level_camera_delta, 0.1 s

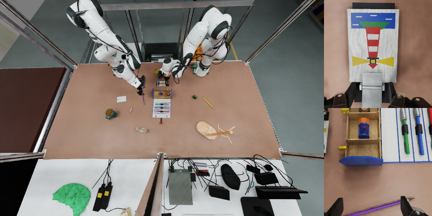R -213 904 516, 34 94 -1, -4 0 -100, 88. L 34 1020 691, 0 100 0, 3 0 100, 54. Camera 1039, -2 94 33, 100 2 0

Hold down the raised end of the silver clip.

R500500500500500500501 L501477500500499500501
